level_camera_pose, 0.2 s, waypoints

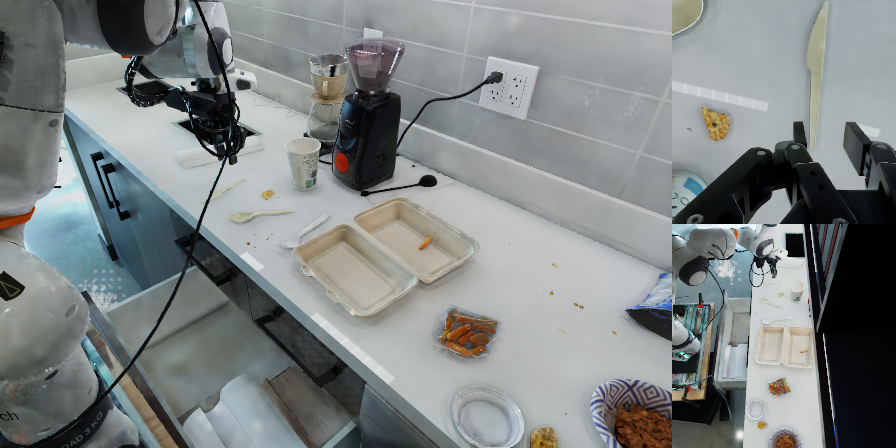R -267 491 965, 0 100 0, -83 0 56, 35. Camera 576, 0 58 81, 100 0 0
R433623491500600500417500556035

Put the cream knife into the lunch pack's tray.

R430630488500600500418500557035
